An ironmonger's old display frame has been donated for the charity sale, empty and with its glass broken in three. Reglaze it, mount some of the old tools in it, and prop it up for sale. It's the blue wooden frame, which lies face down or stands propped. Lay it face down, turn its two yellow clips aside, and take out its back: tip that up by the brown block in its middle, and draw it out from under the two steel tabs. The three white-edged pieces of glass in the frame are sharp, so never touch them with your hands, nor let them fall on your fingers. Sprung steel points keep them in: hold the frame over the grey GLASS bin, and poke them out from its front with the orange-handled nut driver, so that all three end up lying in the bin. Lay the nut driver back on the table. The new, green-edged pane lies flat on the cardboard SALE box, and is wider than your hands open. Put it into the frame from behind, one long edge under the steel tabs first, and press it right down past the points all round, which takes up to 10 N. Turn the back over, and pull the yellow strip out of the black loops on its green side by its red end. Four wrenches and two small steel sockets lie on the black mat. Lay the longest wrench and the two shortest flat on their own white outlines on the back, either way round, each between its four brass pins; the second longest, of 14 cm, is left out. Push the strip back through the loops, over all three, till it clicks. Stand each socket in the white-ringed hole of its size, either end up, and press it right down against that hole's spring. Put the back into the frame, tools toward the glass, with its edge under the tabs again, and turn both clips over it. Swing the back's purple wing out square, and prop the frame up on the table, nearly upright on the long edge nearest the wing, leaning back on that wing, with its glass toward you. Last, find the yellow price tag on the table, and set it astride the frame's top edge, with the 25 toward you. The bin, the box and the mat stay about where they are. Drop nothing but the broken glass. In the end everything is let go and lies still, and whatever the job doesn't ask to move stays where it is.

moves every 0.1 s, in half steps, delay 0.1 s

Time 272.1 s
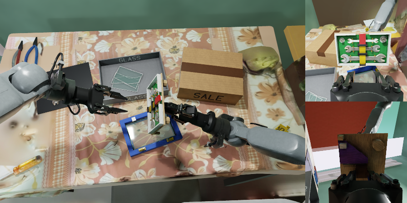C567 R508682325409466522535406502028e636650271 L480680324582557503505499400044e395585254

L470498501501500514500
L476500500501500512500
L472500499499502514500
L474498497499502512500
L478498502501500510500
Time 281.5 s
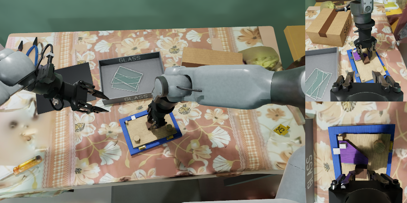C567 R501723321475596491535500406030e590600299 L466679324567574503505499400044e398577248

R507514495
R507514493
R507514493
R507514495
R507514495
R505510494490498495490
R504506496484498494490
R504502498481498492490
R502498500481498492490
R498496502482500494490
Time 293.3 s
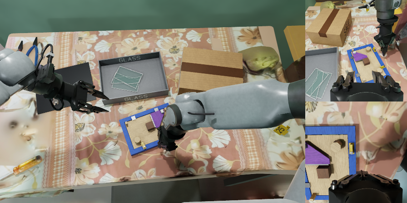C567 R512725300476596489539499408000e592587291 L466679324567574503505499400044e398577248

R546498521
R556496524
R544498522
R523500510
R517502496
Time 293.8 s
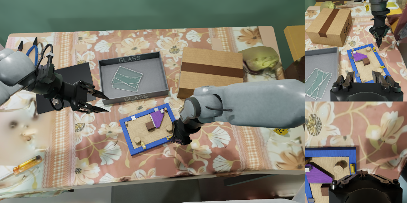C567 R523724304476596489538499407000e600586287 L466679324567574503505499400044e398577248

R510504501
R499504510
R492502517
R490500517
R490500517
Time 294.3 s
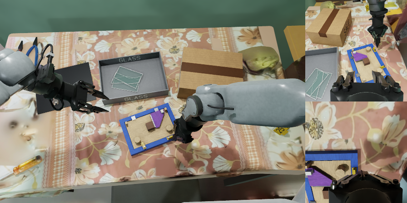C567 R524725306476596489537499407000e600587287 L466679324567574503505499400044e398577248

R492500517
R492500515
R490500515
R486500515
R484498515
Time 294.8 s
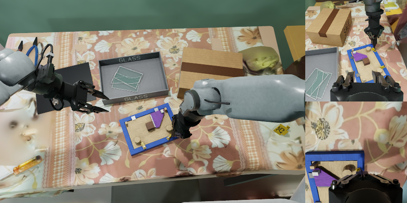C567 R523725310476596489537499407000e598587289 L466679324567574503505499400044e398577248

R483498510
R481498506
R484500502
R488500501
R494500499
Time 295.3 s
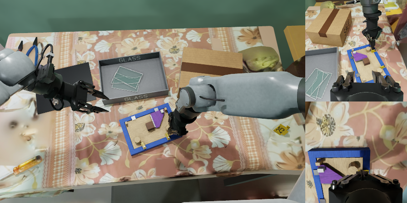C567 R520725312476596489537499407000e596588290 L466679324567574503505499400044e398577248

R496500498
R500486500
R504474500
R502460502
R500454502
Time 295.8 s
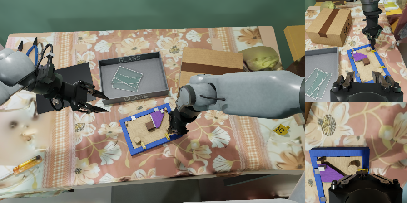C567 R520722312476596489538498407000e597586289 L466679324567574503505499400044e398577248

R522442504
R545434508
R559430514
R559430514
R559430512
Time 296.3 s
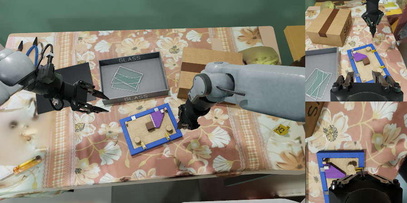C567 R529708313476596488538498408000e604579279 L466679324567574503505499400044e398577248

R559430512
R537456510
R511482509
hold
hold
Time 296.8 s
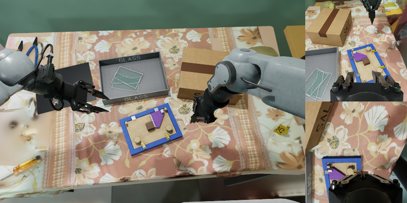C567 R538697315476596489538499407000e611576269 L466679324567574503505499400044e398577248

hold
R512506505496504498500e497502506
R544522518489514493500e492506515
R591544537481530484500e489514527
R638562546474544477500e484522539
R674572545469552471500e481528546
R707574539467558465500e477536554
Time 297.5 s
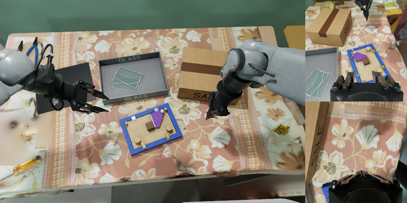C567 R558705321483596479515481403000e609579275 L466679324567574503505499400044e398577248

R723566526468560463500e476540556
R728550512470558461500e477544554
R719530503474554459500e477546552
R695512497480546460500e478544544
R661498496485536466500e480538536
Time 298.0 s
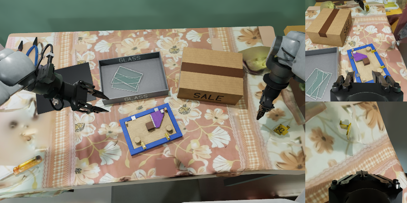C567 R610716324498591459459462417000e604589287 L466679324567574503505499400044e398577248

R617490497490526475500e485530529
R572492499494516481500e490520517
R528498501497506492500e495510510
R506500501
hold
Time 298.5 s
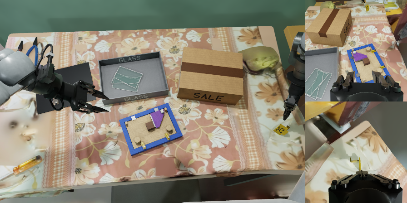C567 R631715324505588453440465428000e602595292 L466679324567574503505499400044e399577249

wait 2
L505502509500498504500e509494507
L523510532499490508500e528488527
L546522561498480516500e553480553
L567540575496476522500e577480578
L587558575493474525500e597488596
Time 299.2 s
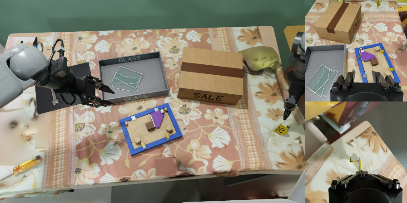C567 R631714324505588453440464428000e602595292 L472682333561579509516499401044e406575256

L602580562491476531500e612500606
L613596535490480535500e622514606
L618604506490486535500e625526599
L609604475489492533500e618536584
L595592457489496529500e604540567
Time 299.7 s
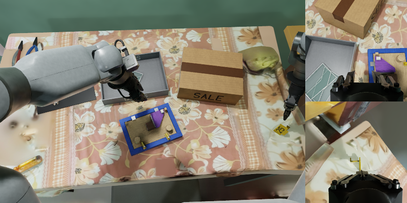C567 R631714324505588453440464428000e602595292 L498704343533594512536500407044e433576279

L573570455490500521500e582536548
L548542466495502514500e550524527
L517516488499500506500e521510510
L506504497
hold
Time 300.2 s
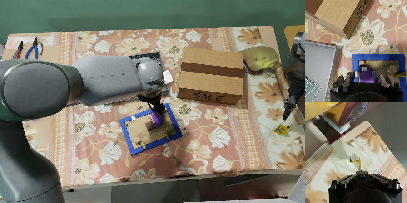C567 R631714324505588453440464428000e602595292 L510716335520598508537500407044e448582289

hold
hold
L504510498500502500486
L506518499500502500486
L504522500500500500490
L504518502
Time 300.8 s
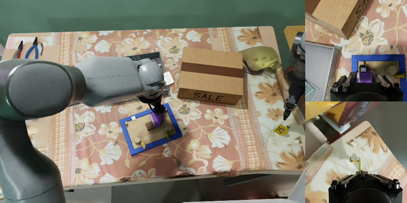C567 R631714324505588453440464428000e602595292 L511718335520598508537500407032e449584289

L504516500e491520513
L504514500e489522513
L504514500
L504510502
L502504502
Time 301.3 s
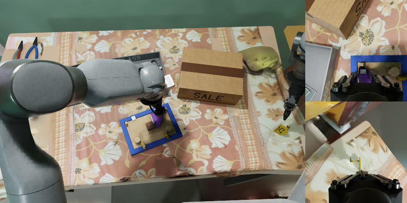C567 R631714324505588453440464428000e602595292 L512722335520598508537500407031e448587292

hold
hold
hold
L502500500500500500479
L502500500500500500479
L500500500500500500485
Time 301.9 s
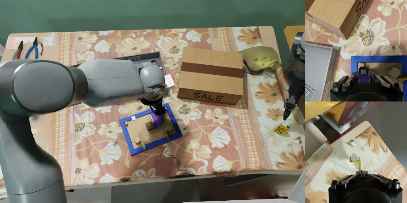C567 R631714324505588453440464428000e602595292 L512722335520598508537500407019e448588292

hold
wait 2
L500500500498500500505
hold
L500498500
L500496500
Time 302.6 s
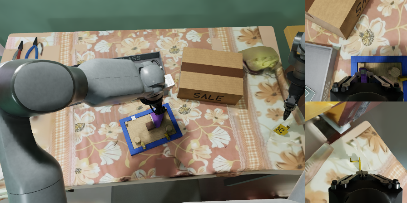C567 R631714324505588453440464428000e602595292 L512722335520598507537499407014e448588292

L496488498
L494482497
L492476497502500498500
L490476495
L488478495505500488500
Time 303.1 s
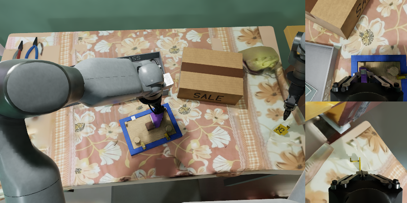C567 R631714324505588453440464428000e602595292 L511719335520598508537500407014e446586290

L490482495508500481500
L486484495511500473500
L489486493511500469500
L487488493511500467500
L487488493513500467500e402532472
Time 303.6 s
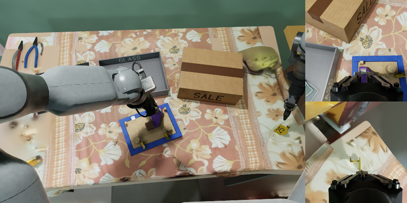C567 R631714324505588453440464428000e602595292 L509715334540590516536500407014e429586286

L487490491513498465500e404538472
L489492491511498465500
L489494489511500467500
L489494489511500467500
L487496489511500467500
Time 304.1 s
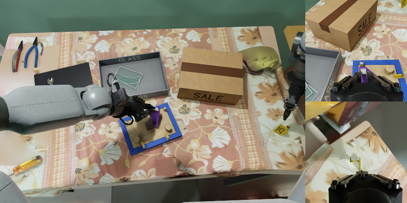C567 R631714324505588453440464428000e602595292 L506713333565571526536501407014e408596279

L487496491511500465500
L487498491511500465500
L485500490509500467500
L485500492509498467500
L483502492511498467500
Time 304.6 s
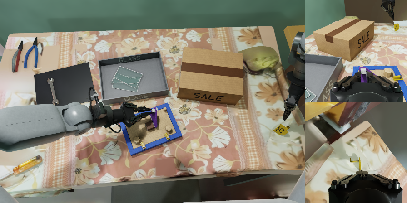C567 R631714324505588453440464428000e602595292 L502712332583545532536500407014e395610273

L488502495506500480500
L490504497506500482500
L490502495511500475500e468572477
L488504495506498478500e465574468
L488504497506500478500
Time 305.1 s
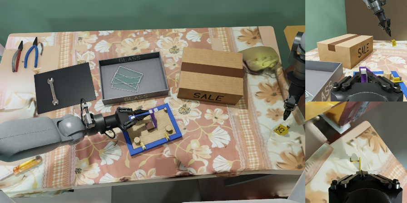C567 R631714324505588453440464428000e602595292 L500712330591524535536500407014e388624270

L488502495511500475500
L488506497508500481500e486562481
L494504499503500492500e486538479
hold
hold
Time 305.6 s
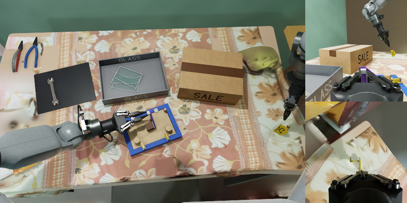C567 R631714324505588453440464428000e602595292 L498713330593509536536500407014e385636266

hold
L498502502500500500524
L498502502500500500524
L500500500500500500518
L500498498500500500505
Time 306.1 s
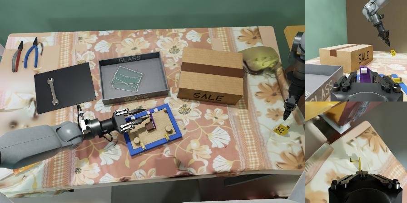C567 R631714324505588453440464428000e602595292 L498713330593509536536500407034e385636265

hold
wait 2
L475498484500498500500
L451498469500496502500
L455500471
L480502456498494504500e465516426
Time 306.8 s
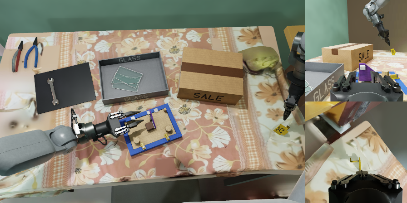C567 R631714324505588453440464428000e602595292 L491713326592510538538500407037e381635259

L492508441495490506500e462522412
L494506435494488503500
L502500460498494502500
L501502466498494502500
L499506468498494504500
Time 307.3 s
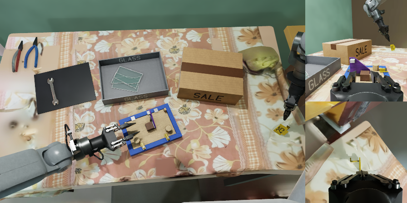C567 R631714324505588453440464428000e602595292 L488714315589515544544500410037e375637244

L500506464496494502500
L501502472e492510463
L500504476498496502500e493510465
L500502482
L502500482498498500500
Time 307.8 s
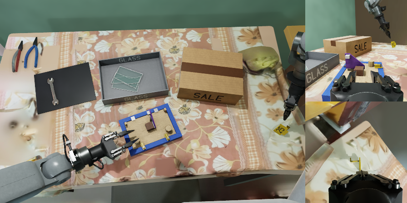C567 R631714324505588453440464428000e602595292 L488716309586518548549500413037e373638236

L500504482498496502500
L500504482
L502502484
L501502492
L500502496
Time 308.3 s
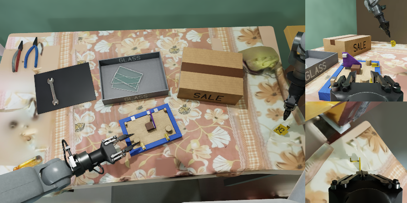C567 R631714324505588453440464428000e602595292 L488716306585519549550500413037e372638233

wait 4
L502510500
L504518500
L502524500
L500522500
L500520502
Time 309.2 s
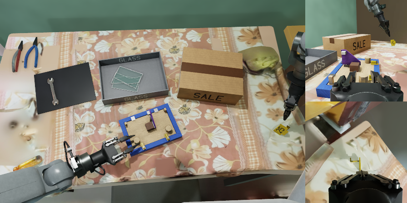C567 R631714324505588453440464428000e602595292 L488719305585518549550500414037e373639236

L502518502
L502518502
L502516500e502514500
L500510500e501510494
L498504502
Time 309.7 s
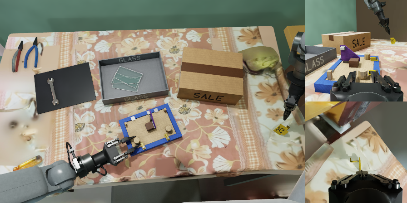C567 R631714324505588453440464428000e602595292 L489723305585518549550500413037e373641238

L498502504
L498502502
L498502502
L498502502
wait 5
L500500500498498500463
L500500500498498500463
L502498500500500500475
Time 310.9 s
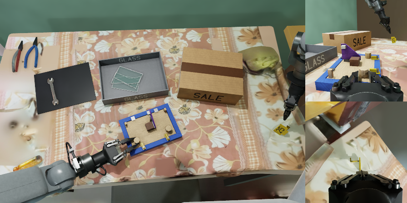C567 R631714324505588453440464428000e602595292 L488723306585519550551499414024e373642238

L502498500500500500478
L502498500500500500478
L502498500500500500478
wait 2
L502494500494500497490
L500488502488500495490
L500478498481506492490
L503470492475512489490
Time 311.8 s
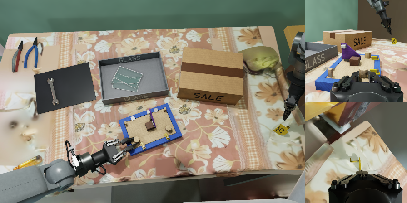C567 R631714324505588453440464428000e602595292 L488722306585521548550492414023e373641237

L505468486473514489490
L505466486473514489490
L505466486473516489490
L505466486473516491490
L505468486473516491490
